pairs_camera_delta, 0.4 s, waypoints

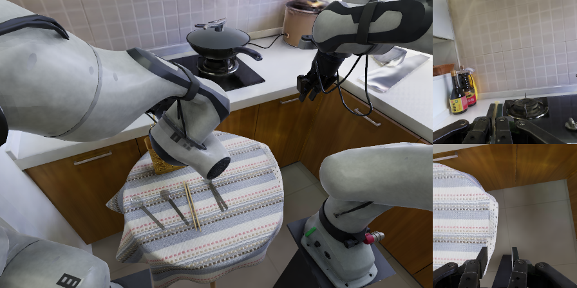R 301 -155 812, -12 59 80, 95 -18 27, 35. L -191 -157 729, -55 -61 58, 82 -28 50, 5. Camera 791, 0 -68 -73

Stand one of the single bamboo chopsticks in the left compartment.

R: position x=+1 y=-1 z=+0 rotation rx=-0.7 ry=-0.3 rz=+0.3 grip=-1 | L: position x=-13 y=-10 z=+13 rotation rx=+0.8 ry=-2.6 rz=-0.1 grip=-5
